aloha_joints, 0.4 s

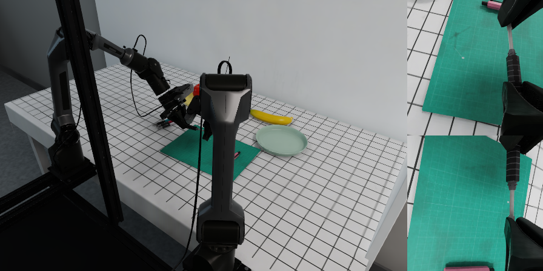R joints 36 104 -68 15 28 -83, 341 -4 93, 27 42 -87, 89 23 39, 5. L joints -16 99 -58 -47 44 92, 321 90 90, 13 -60 -79, -97 -25 4, 13. Camera -351 -530 668, 64 51 -56, 63 -78 1
[-0.286, 1.731, -1.007, -0.812, 0.760, 1.603, 0.13, 0.634, 1.819, -1.192, 0.268, 0.489, -1.456, 0.05]

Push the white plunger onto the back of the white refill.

[-0.286, 1.731, -1.007, -0.812, 0.760, 1.603, 0.00, 0.670, 1.832, -1.215, 0.234, 0.489, -1.401, 0.00]
